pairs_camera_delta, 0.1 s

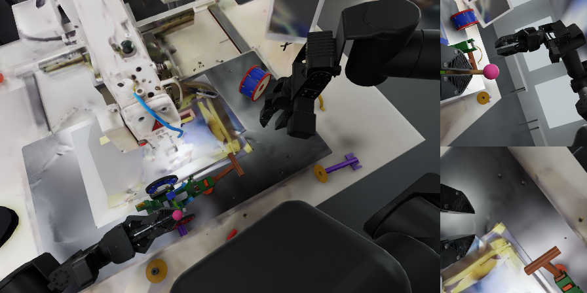R 134 -65 658, -14 38 91, -98 -19 -7, 30. L -106 159 568, 88 -43 20, 44 90 -4, 6. Camera 757, 0 -39 -92

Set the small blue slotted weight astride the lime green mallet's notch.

R: position x=+0 y=+0 z=+0 grip=+1 | L: position x=+0 y=+2 z=+3 rotation rx=-0.3 ry=+0.3 rz=+0.1 grip=-6
